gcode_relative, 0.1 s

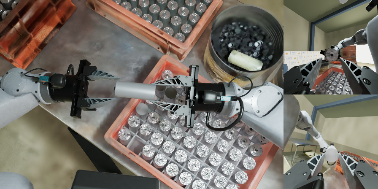R 281 -37 323, -5 99 16, 97 0 26, 34. L 285 54 304, 1 -95 31, -100 -1 1, 48. Camera 69 -32 999, 29 3 -96, 11 -99 0

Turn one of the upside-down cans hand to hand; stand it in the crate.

T1 G91 G1 X0.0 Y0.0 Z0.0 A0.0 B0.0 C0.0 S19.8
T2 G91 G1 X0.6 Y1.5 Z-2.2 A0.1 B0.1 C0.1 S48.2
